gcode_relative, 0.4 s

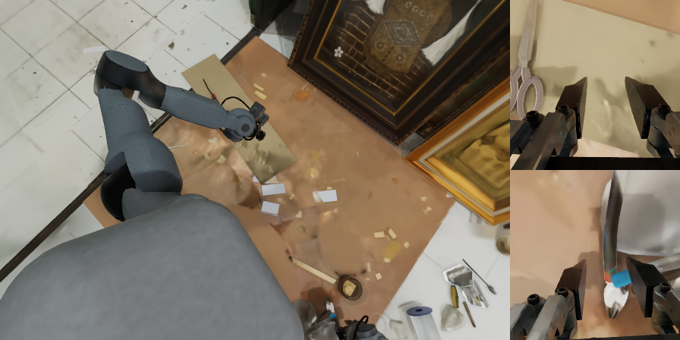R 234 -393 45, -1 0 -100, -96 28 1, 36. L 382 394 134, 34 12 -93, 31 -95 0, 33. Camera 108 11 1199, 15 23 -96, 84 -55 0

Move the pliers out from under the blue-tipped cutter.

T1 G91 G1 X-2.8 Y-3.4 Z-23.9 A0.4 B0.1 C-0.7 S37.1
T2 G91 G1 X0.0 Y0.0 Z0.0 A0.0 B0.0 C0.0 S32.9
